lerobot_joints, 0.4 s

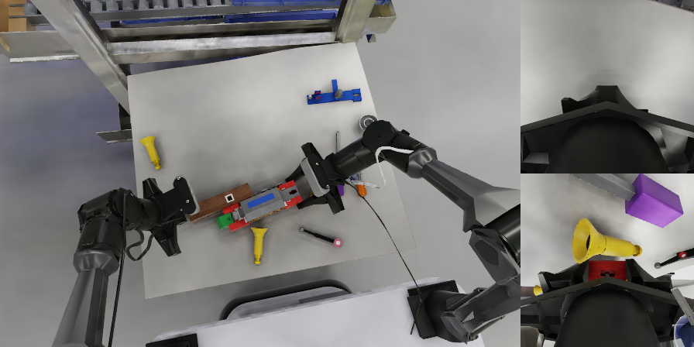R joints 16 113 -70 55 61 -116, 305 -35 22, -15 69 -70, -98 -20 1, 50. L joints -1 94 -58 -19 58 86, 295 232 31, 5 -27 -96, 98 21 -1, 0. Camera 161 84 750, 27 -6 -96, -19 -98 1
{"right_j1.pos": 16.3, "right_j2.pos": 113.1, "right_j3.pos": -69.6, "right_j4.pos": 54.9, "right_j5.pos": 60.6, "right_j6.pos": -115.9, "right_grip.pos": 59, "left_j1.pos": -1.5, "left_j2.pos": 93.9, "left_j3.pos": -58.4, "left_j4.pos": -18.6, "left_j5.pos": 57.6, "left_j6.pos": 85.9, "left_grip.pos": 0}

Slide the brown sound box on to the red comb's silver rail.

{"right_j1.pos": 16.3, "right_j2.pos": 113.1, "right_j3.pos": -69.6, "right_j4.pos": 55.0, "right_j5.pos": 60.6, "right_j6.pos": -115.8, "right_grip.pos": 9, "left_j1.pos": -12.2, "left_j2.pos": 97.3, "left_j3.pos": -62.8, "left_j4.pos": -17.9, "left_j5.pos": 54.8, "left_j6.pos": 75.3, "left_grip.pos": 0}
